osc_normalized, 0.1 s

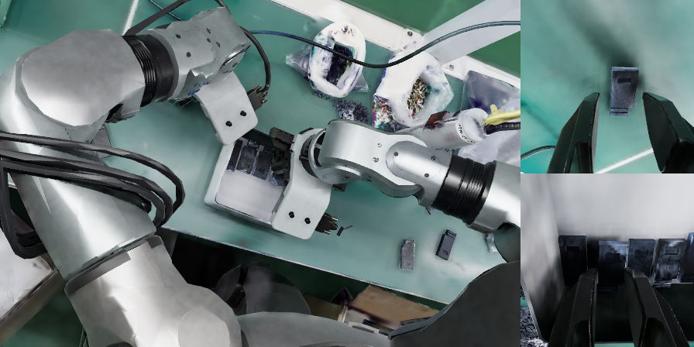R 216 1 28, -2 1 -100, 5 100 1, 18. L 268 157 18, -2 -1 -100, -81 59 1, 32. Camera 72 229 689, 18 -28 -94, 28 -90 32

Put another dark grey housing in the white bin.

[0.002, 0.000, 0.000, 0.000, 0.000, 0.000, 0.71, 0.000, 0.000, 0.000, 0.000, 0.000, 0.000, 0.22]
